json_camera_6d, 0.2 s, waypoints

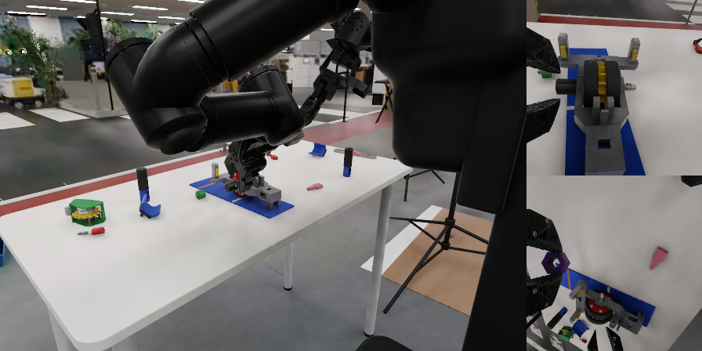R 121 -168 1131, -56 82 -3, -27 -22 -94, 27. L -77 12 929, -29 39 87, 46 86 -23, 33. Camera 403, 0 -94 -34
{"right": {"position": [0.121, -0.168, 1.131], "rotation": [0.779, 0.520, -0.351, -0.273, -0.223, -0.936], "gripper": 0.027}, "left": {"position": [-0.077, 0.012, 0.929], "rotation": [0.840, -0.337, 0.425, 0.461, 0.856, -0.233], "gripper": 0.033}}

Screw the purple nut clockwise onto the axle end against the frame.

{"right": {"position": [0.102, -0.162, 1.113], "rotation": [0.799, 0.571, -0.190, -0.119, -0.161, -0.980], "gripper": 0.000}, "left": {"position": [-0.077, 0.012, 0.929], "rotation": [0.840, -0.337, 0.424, 0.461, 0.856, -0.233], "gripper": 0.034}}
